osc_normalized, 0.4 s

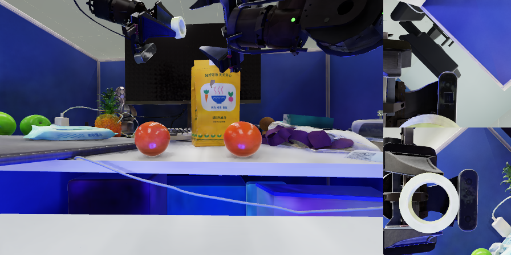R 284 -34 263, 59 73 34, 68 -24 -69, 76. L 334 27 297, -3 -94 -34, 64 -28 71, 43. Camera -72 -25 66, 100 3 -1, 3 -100 -1

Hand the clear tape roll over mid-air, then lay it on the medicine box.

[0.007, 0.007, -0.003, -0.005, 0.005, 0.003, -0.73, 0.002, 0.001, 0.000, 0.004, -0.003, 0.003, 1.00]
